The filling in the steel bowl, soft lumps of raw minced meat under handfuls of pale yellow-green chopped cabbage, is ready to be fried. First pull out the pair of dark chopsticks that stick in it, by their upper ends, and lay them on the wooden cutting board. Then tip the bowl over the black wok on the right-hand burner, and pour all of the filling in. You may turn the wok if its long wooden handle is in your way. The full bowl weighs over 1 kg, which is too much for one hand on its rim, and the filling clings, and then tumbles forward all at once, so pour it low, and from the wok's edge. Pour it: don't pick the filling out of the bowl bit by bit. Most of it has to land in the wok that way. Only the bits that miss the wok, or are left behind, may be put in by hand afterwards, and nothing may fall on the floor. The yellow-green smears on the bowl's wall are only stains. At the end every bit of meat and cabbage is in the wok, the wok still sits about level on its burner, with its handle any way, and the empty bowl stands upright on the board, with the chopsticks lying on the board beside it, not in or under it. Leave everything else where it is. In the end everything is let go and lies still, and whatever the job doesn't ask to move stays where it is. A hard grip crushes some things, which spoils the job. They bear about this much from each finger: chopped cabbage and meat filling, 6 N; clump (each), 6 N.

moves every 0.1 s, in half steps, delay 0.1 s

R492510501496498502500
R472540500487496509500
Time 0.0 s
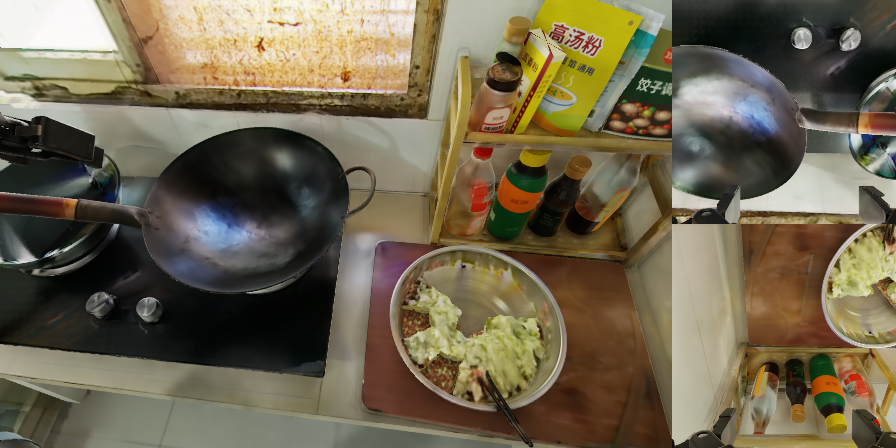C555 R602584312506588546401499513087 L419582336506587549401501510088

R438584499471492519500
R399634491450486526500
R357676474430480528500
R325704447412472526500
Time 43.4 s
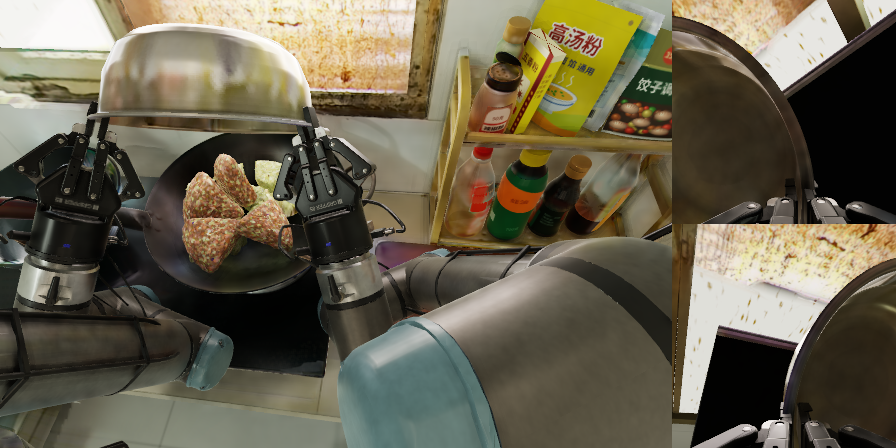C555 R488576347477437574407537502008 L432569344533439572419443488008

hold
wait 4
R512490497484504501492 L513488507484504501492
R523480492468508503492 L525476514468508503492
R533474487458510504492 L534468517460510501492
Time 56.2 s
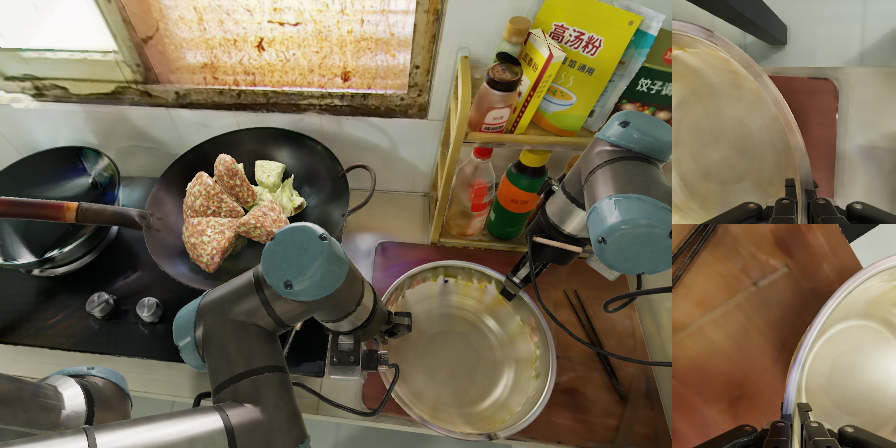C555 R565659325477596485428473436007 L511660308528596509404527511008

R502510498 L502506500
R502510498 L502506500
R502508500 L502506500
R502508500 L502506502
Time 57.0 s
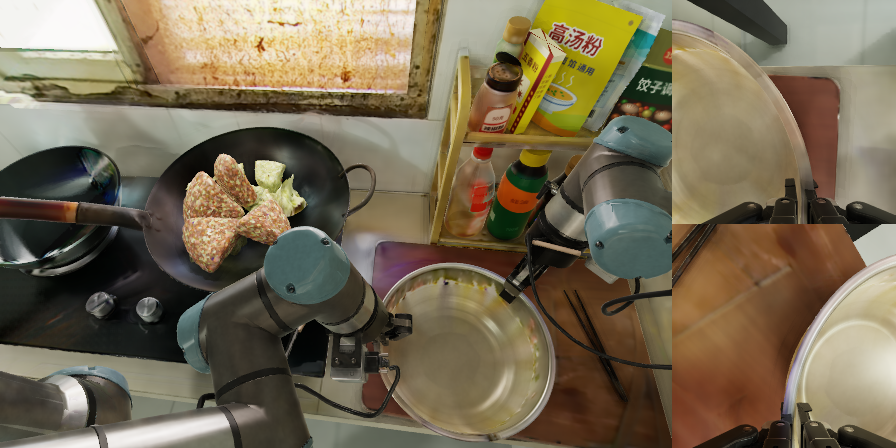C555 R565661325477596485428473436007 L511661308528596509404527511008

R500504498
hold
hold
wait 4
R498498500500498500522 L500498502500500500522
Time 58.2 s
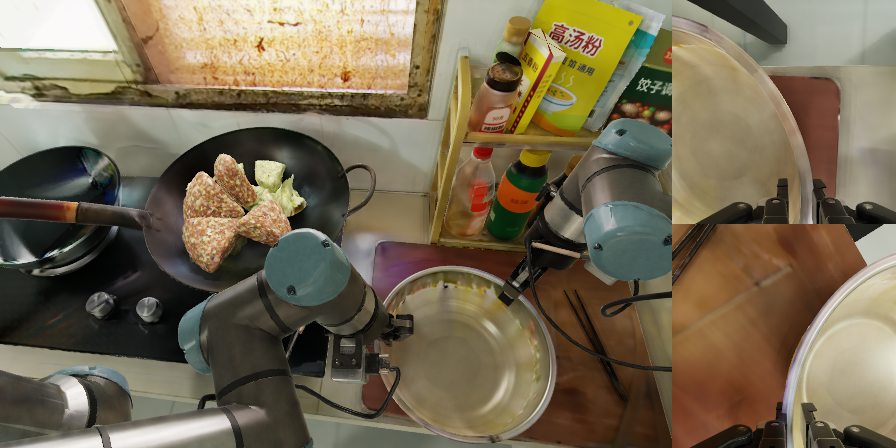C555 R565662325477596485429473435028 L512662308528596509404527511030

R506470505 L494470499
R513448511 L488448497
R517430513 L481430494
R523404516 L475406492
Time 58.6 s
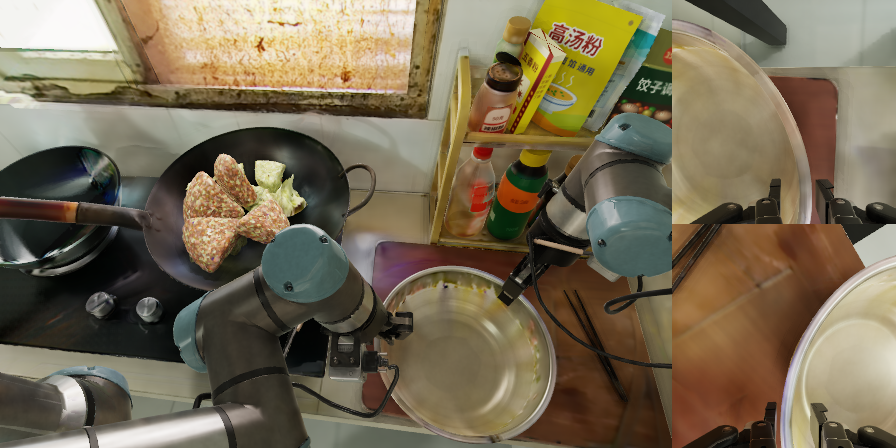C555 R566659325477596485429473435029 L511659308528596509404527511030

R528384518 L469386491
R523404514 L475406492
R517430511 L481430494
R511458507 L488458495
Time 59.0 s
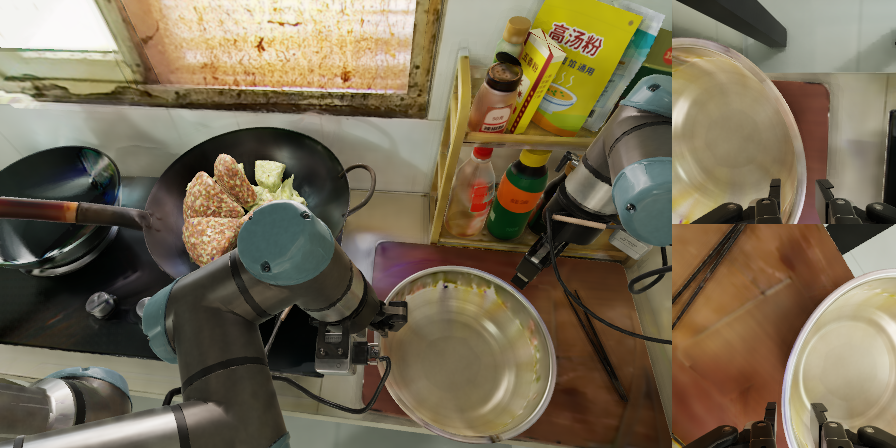C555 R569648327477596485429473435029 L508648307528596509404527511030

R504478504 L494478497
R502490502 L498488498
L500494500
R500504500
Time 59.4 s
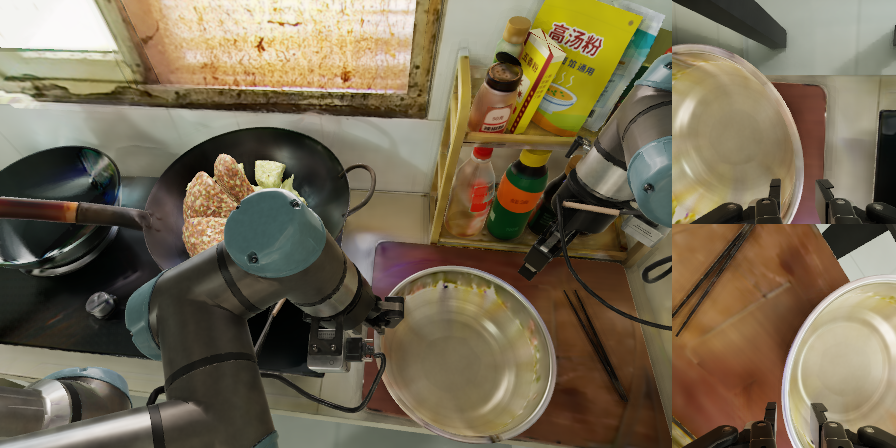C555 R570643328478596486429474435029 L506644306528596509404527511030

R498506500
R498508500
R498508498
R498506498
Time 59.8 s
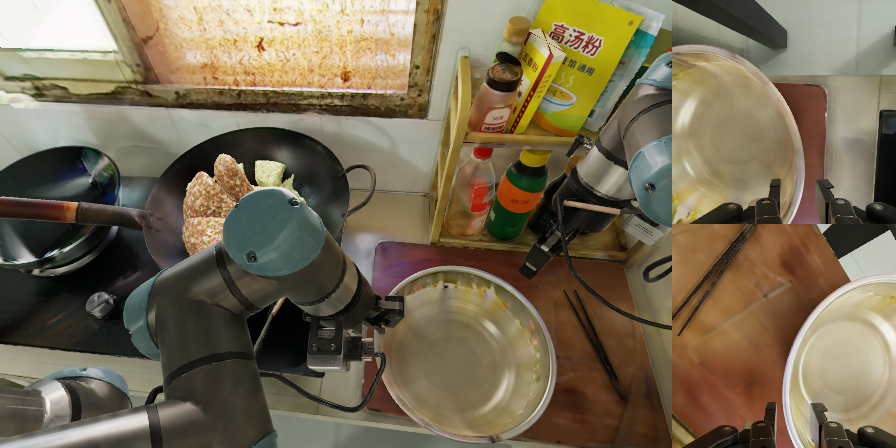C555 R570643328478596486428474435029 L507644306528596509404527511030

R498504498
hold
hold
hold
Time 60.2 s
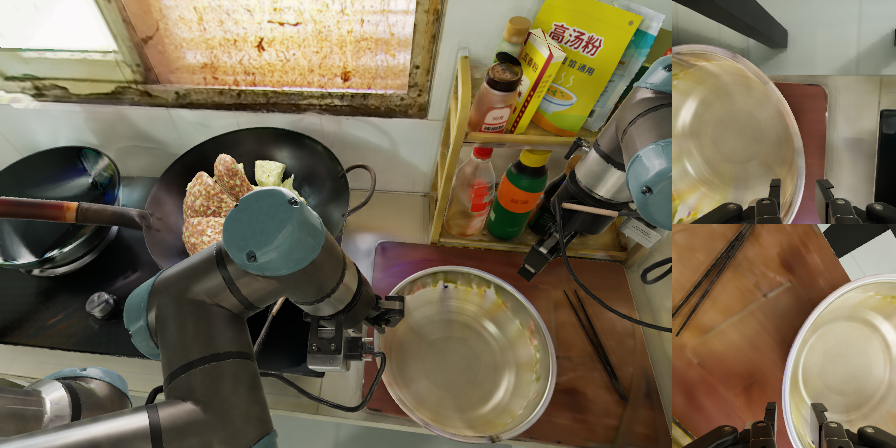C555 R569644328478596486428474435029 L507644306528596509404527511030

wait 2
L496494502
L487476511504500504500
L472448524509498507500
L453410540515496513500
L428376552519494516500
L403346559524492520500
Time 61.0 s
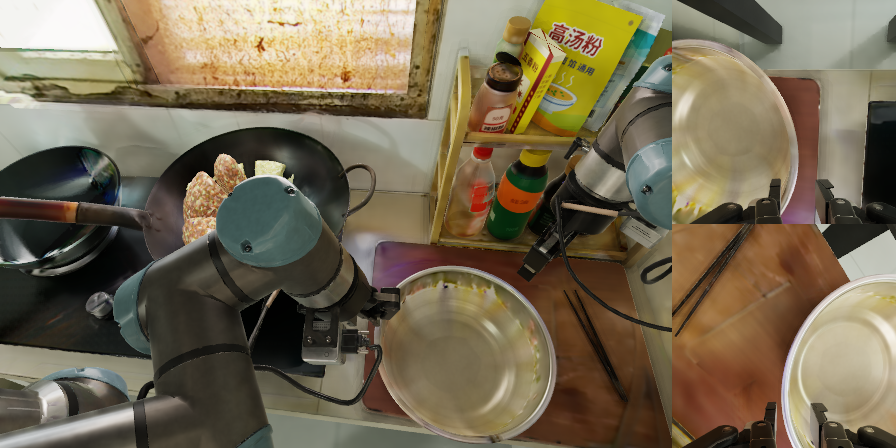C555 R569644328478596486429474435029 L504639309525596512404524511030

L377324559528492522500
L352310555530492523500
L333306546530492525500
L366350532524494520500
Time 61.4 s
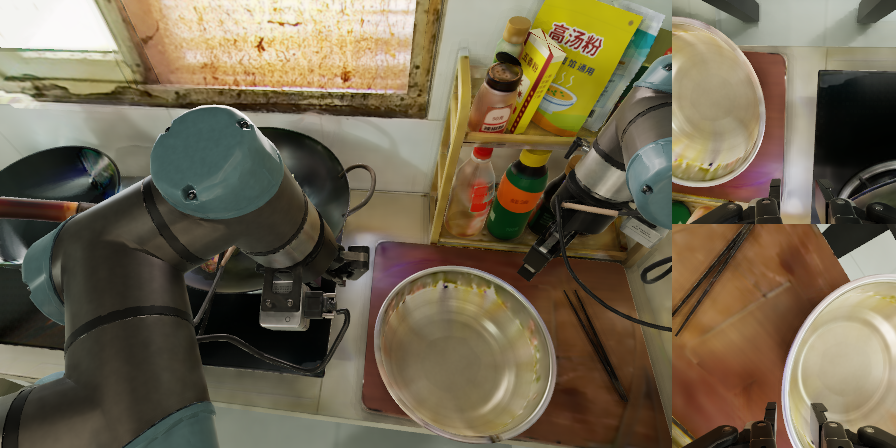C555 R569644328478596486429474435029 L488616317515596525401513510030

L363358522522496518500
L369372515519496516500
L374384511517496515500
L396408507513498513500
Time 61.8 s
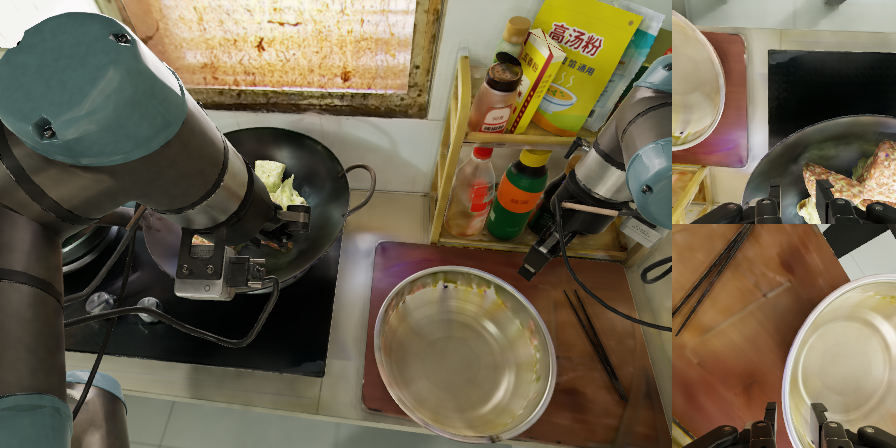C555 R569644328478596486429474435029 L474601319507594533400505509030

L426436504509498509500
L454462502505498506500
L476478500
L488488499
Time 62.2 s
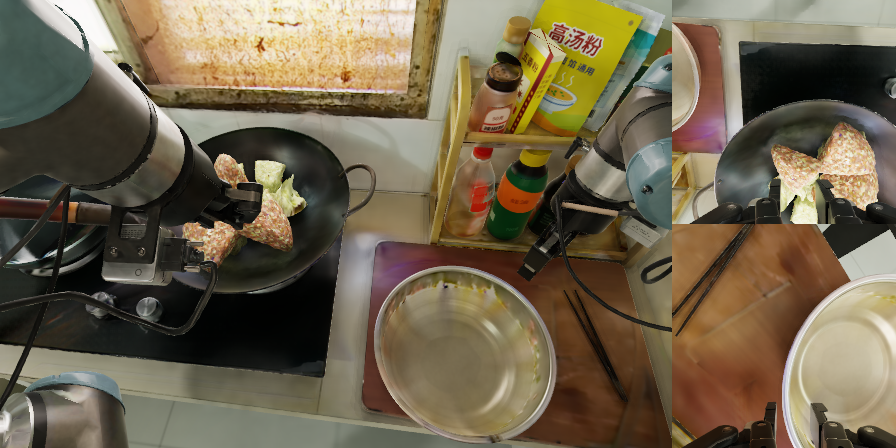C555 R569644328478596486429474435029 L464593320503593537400500508030

L494494501
L496496500
L498496500
hold
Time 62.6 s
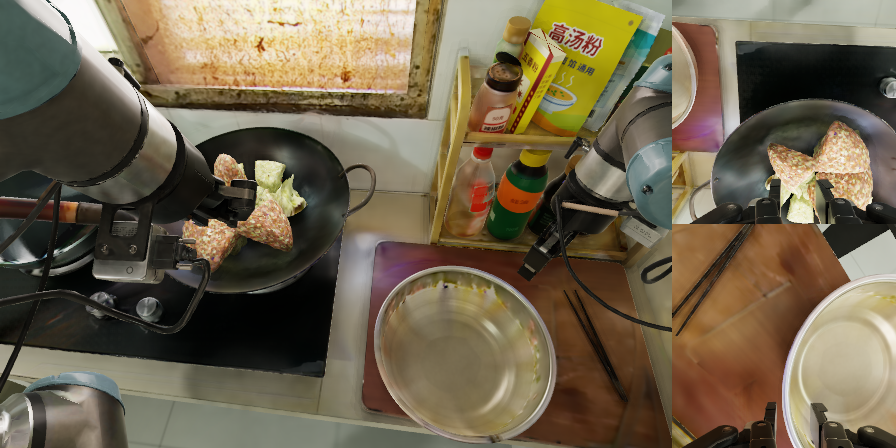C555 R569644328478596486429474435029 L463592320502593537400500507030

hold
hold
hold
hold
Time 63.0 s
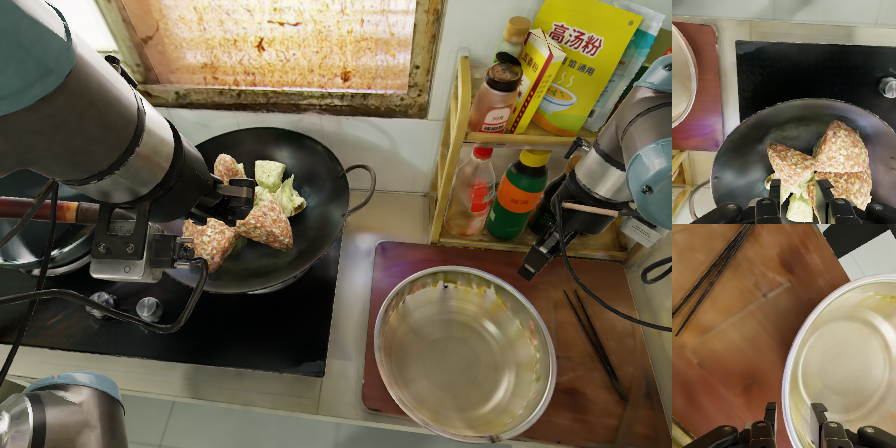C555 R569644328478596486429474435029 L463591320502593537400500507030

hold
hold
hold
hold
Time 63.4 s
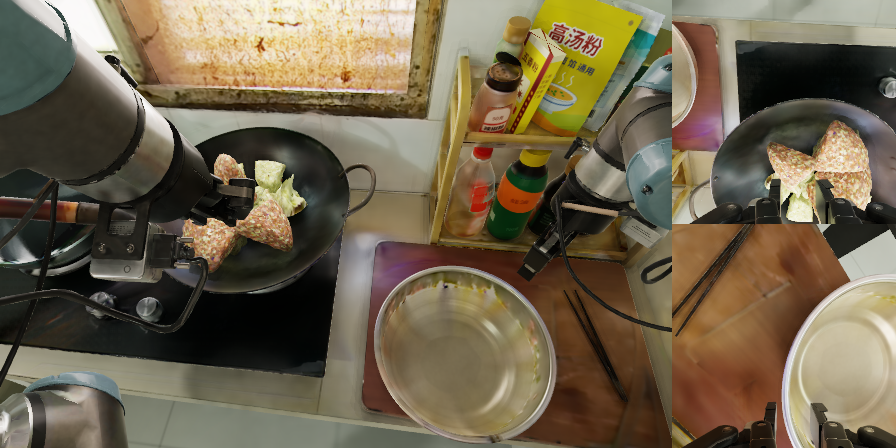C555 R569644328478596486429474435029 L463591320502593537400500507030

hold
hold
hold
hold
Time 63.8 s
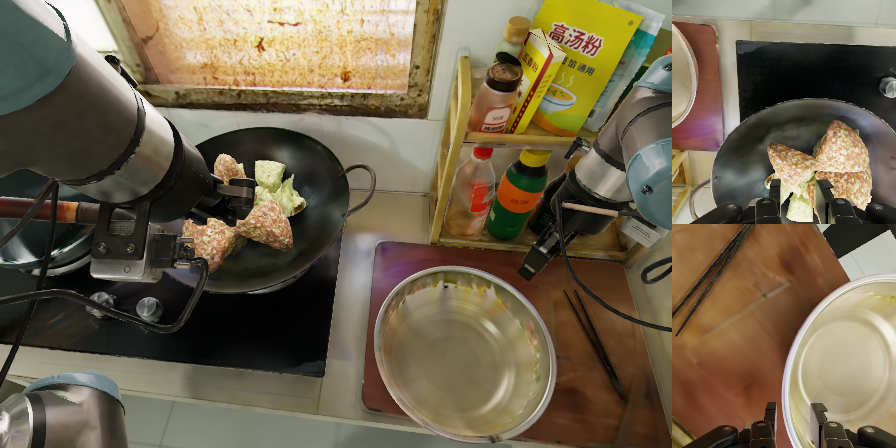C555 R569644328478596486429474435029 L463591320503593537400500507030

hold
hold
hold
hold
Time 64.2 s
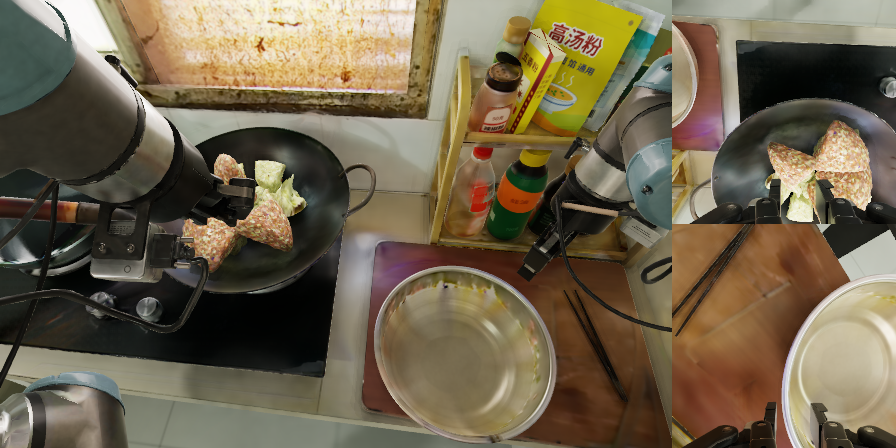C555 R569644328478596486429474435029 L463591320503593537400500507030

done
